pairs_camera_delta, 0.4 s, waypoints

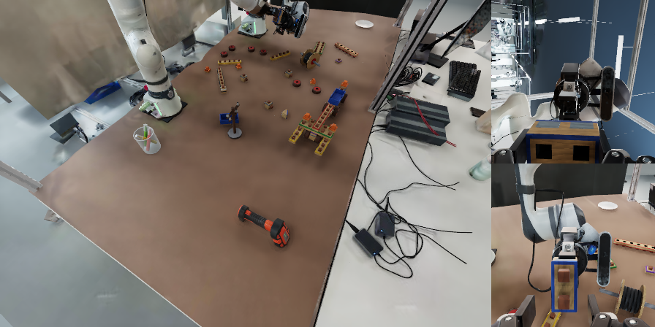R 142 -787 1067, 56 -29 78, 79 47 -39, 54. L 181 -807 1118, -56 30 -77, 28 -81 -52, 64. Camera 765, -2 -56 -83

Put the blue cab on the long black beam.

R: position x=+30 y=-18 z=+39 rotation rx=-0.2 ry=+0.1 rz=+0.6 grip=-1 | L: position x=+0 y=+1 z=+0 rotation rx=+0.1 ry=+0.0 rz=-0.1 grip=-40
